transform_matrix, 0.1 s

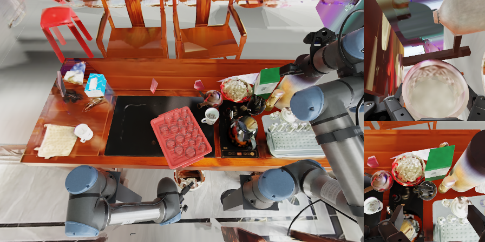R 374 -439 1175, 49 0 -87, 2 -100 0, 87. L 110 -77 360, 73 -68 5, 15 9 -98, 78. Camera -148 -35 1745, 48 3 -88, 3 -100 -2
right matrix: 0.874 0.017 0.485 0.374 0.017 -1.000 0.005 -0.439 0.485 0.004 -0.874 1.175; gripper: 0.087
left matrix: -0.668 0.152 0.728 0.110 -0.725 0.088 -0.683 -0.077 -0.168 -0.984 0.052 0.360; gripper: 0.078

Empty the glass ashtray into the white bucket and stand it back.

left matrix: -0.681 0.047 0.731 0.103 -0.731 0.029 -0.682 -0.131 -0.053 -0.998 0.015 0.409; gripper: 0.037
